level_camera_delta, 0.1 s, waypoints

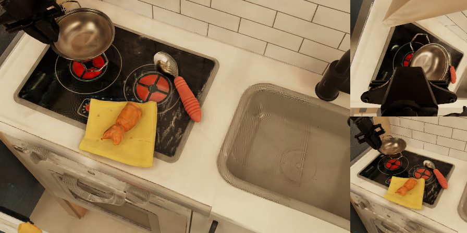R -185 522 396, 41 91 1, 91 -41 3, 7. Camera 666, 0 90 44, 100 0 0

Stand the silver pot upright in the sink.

R498502500500500500493
